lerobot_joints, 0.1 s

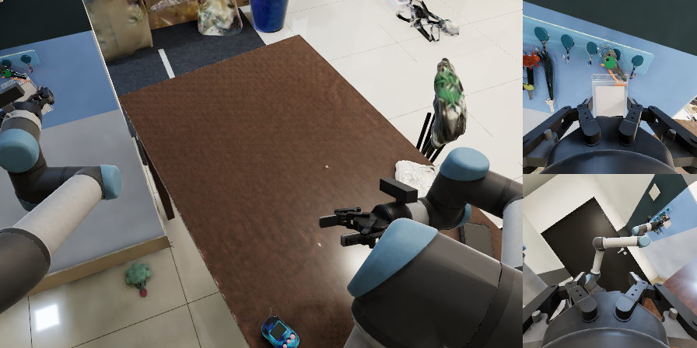R joints -214 -48 76 -16 -50 -153, 517 -244 250, -25 95 16, 77 30 -56, 85. L joints -180 -38 71 -195 -71 -22, 912 472 249, 90 33 -30, 41 -88 25, 64. Camera 103 -97 967, 61 -1 -79, -2 -100 0
{"right_j1.pos": -214.3, "right_j2.pos": -48.2, "right_j3.pos": 76.0, "right_j4.pos": -15.8, "right_j5.pos": -49.6, "right_j6.pos": -153.3, "right_grip.pos": 100, "left_j1.pos": -179.5, "left_j2.pos": -38.5, "left_j3.pos": 71.4, "left_j4.pos": -194.5, "left_j5.pos": -71.2, "left_j6.pos": -21.7, "left_grip.pos": 75}

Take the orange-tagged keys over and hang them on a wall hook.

{"right_j1.pos": -214.3, "right_j2.pos": -48.2, "right_j3.pos": 76.0, "right_j4.pos": -15.8, "right_j5.pos": -49.6, "right_j6.pos": -153.3, "right_grip.pos": 100, "left_j1.pos": -179.6, "left_j2.pos": -39.1, "left_j3.pos": 72.2, "left_j4.pos": -194.5, "left_j5.pos": -71.0, "left_j6.pos": -21.8, "left_grip.pos": 28}
